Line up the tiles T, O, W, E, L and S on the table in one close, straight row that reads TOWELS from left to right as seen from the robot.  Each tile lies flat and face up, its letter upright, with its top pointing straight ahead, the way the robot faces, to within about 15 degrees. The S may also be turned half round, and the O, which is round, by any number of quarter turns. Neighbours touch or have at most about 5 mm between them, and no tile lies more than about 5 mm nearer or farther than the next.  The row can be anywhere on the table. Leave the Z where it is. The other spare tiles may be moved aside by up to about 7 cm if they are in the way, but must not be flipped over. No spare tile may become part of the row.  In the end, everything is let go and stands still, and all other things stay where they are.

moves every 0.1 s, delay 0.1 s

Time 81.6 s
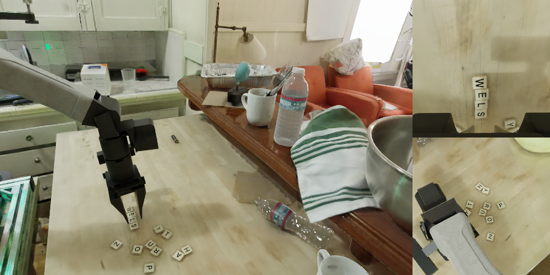C528 R462611361516599495591488540028

R501484497506521494500
R502487496507525496500
R505487496508528496500
R510487496508529496500
R512490494508530497500
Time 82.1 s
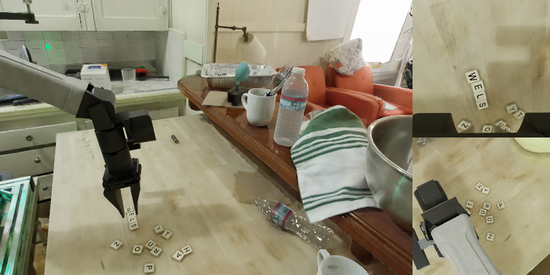C528 R461609360516599496598484513028

R512492493508530498500
R513492493508530498500
R514491493508529498500
R515491493508529498500
R515494493508529498500
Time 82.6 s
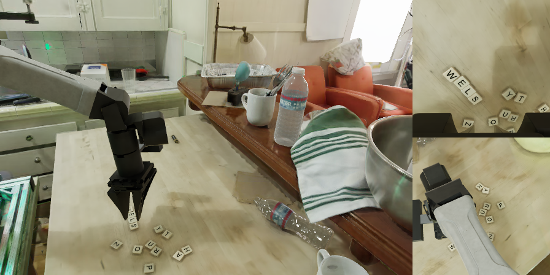C528 R463609356512599496596487477028

R515496492508529499500
R513498492507529500500
R512499491507529500500
R512498491507529499500
R511498491506530499500
